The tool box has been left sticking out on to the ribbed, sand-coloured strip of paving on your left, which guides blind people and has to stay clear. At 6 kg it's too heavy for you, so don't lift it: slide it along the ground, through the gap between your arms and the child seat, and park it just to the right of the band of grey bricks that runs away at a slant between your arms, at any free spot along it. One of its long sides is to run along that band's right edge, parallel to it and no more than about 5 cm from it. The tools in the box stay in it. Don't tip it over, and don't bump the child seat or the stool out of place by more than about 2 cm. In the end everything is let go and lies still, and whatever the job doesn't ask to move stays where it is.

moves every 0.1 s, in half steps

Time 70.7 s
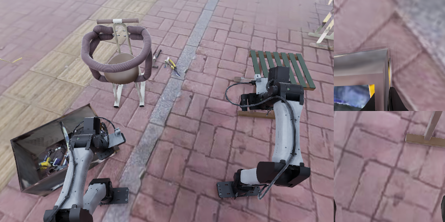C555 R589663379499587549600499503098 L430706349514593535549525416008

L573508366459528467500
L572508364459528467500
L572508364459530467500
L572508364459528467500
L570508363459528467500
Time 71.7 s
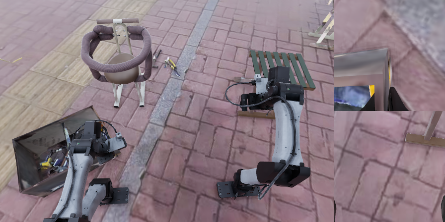C555 R589663379499587549600499503098 L431706345514593535545525414008

L525502475493512487500
L513498500501508494500
L514498499502508492500
L515496497502510492500
L514496494502510492500
L514496494502510492500
L514496494502508492500
L514496494502508492500
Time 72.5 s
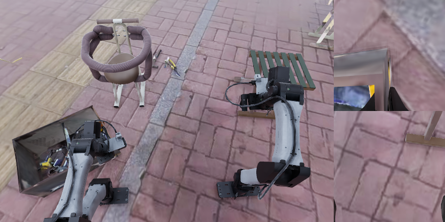C555 R589663379499587549600499503098 L431706345515593534545525414008

L514496494501508494500
L514496494501508494500
L514496494501508494500
L514496494501508494500
L514496494501508494500
L514496494501508494500
L514496494501508494500
R474504511500496500460 L514496494501508494540
R446510521501494498460 L514496494501508494540
R396516538503488499479 L500470500501500498535
R367522550504488497500 L481442506502490505512
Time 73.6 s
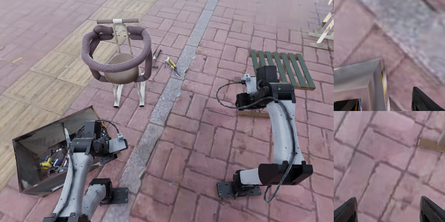C555 R576664381494587549599499513059 L435704344523592532538522410054

R350522552507490499500 L469392515502482510506
R347518550512494499500 L462358525503476508500
R347512541515498501500 L438374549500456504500
R344506538519500503500 L414414556492436498500
R342500530520500506500 L389458557485424494500
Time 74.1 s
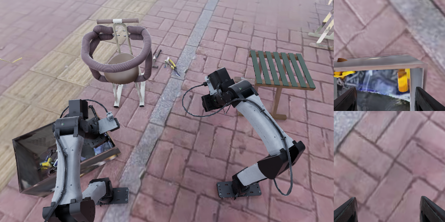C555 R541670385487586550596497529059 L427679355518591538552524418057

R339490526522498509500 L375470561489418492500
R338482516523498512500 L363474559494418490500
R335480508524496515500 L355474552500418491500
R333486500521496516500 L342480543500418491500
R332490493521496516500 L332488536500418491500
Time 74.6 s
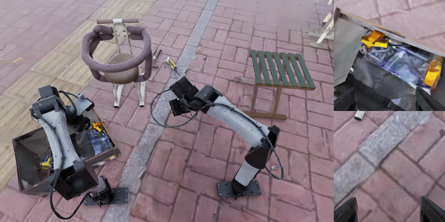C555 R506670383476580555591499541059 L401676367509591540585513450057

R333494487520494517500 L322494521502418492500
R332496479520494517500 L315498508504418493500
R332502475517494518500 L311502489504418493500
R332504472517494518500 L311506477505420496500
R334514467516492517500 L314514458505424496500
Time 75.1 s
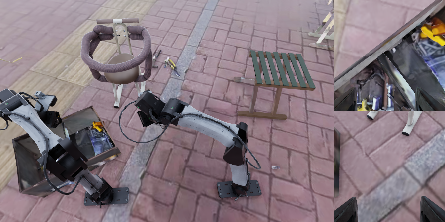C555 R471674374463573557586503551059 L367677369498590544600506493057

R336522463516492517500 L317518444505426496500
R338532460516490517500 L323524429505426496500
R339540458516490517500 L326528417505428496500
R361544463515492515500 L352532417504436497500
R380542471513494514500 L372530421503444499500
